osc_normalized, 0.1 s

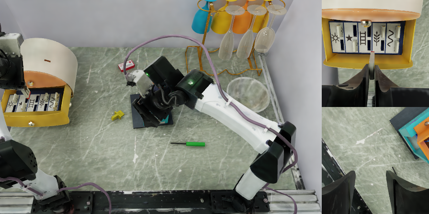R 219 7 239, 18 54 -82, 87 -48 -12, 45. L 312 411 282, 53 3 -85, 5 -100 -1, 7. Camera -180 3 960, 52 -4 -85, -2 -100 3

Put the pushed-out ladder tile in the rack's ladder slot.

[0.000, 0.000, 0.000, 0.000, 0.000, 0.000, -0.04, 0.014, 0.023, -0.043, 0.009, -0.021, 0.007, 1.00]
